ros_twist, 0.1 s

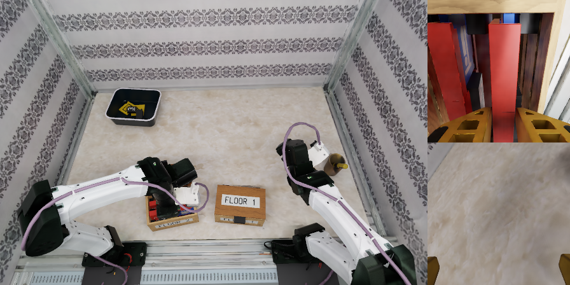R 278 -306 134, 73 -27 -62, -62 -63 -47, 90. L 120 116 93, 0 -1 -100, -98 -18 0, 16. Camera -167 -41 893, 56 2 -83, -1 -100 -3

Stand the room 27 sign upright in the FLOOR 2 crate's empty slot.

right_twist: {linear: {x: 0.000, y: 0.000, z: 0.000}, angular: {x: 0.00, y: 0.00, z: 0.00}}
right_gripper: {position: 0.091}
left_twist: {linear: {x: 0.000, y: 0.002, z: -0.013}, angular: {x: 0.03, y: -0.01, z: 0.00}}
left_gripper: {position: 0.000}
